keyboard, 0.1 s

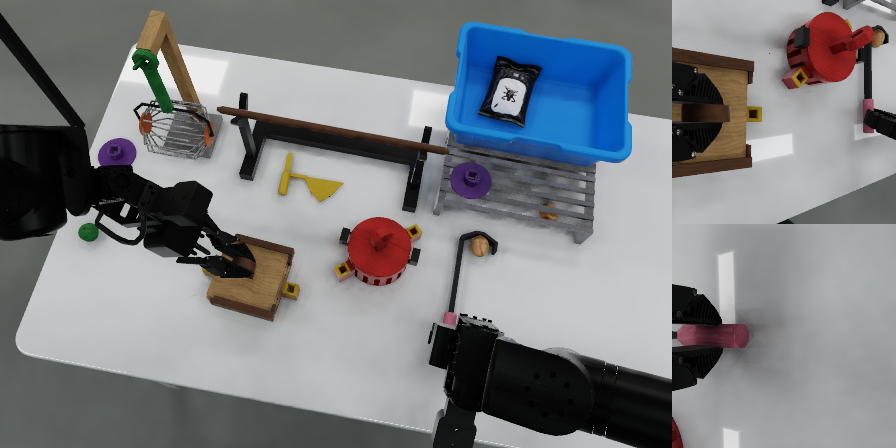R 181 870 175, 8 94 33, -97 0 22, 20. L -143 797 270, 62 76 -18, -27 0 -96, 14. Camera 896, 0 92 39, 100 0 0

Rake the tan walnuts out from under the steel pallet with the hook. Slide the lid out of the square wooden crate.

R> a4 s4 x13 L> x14
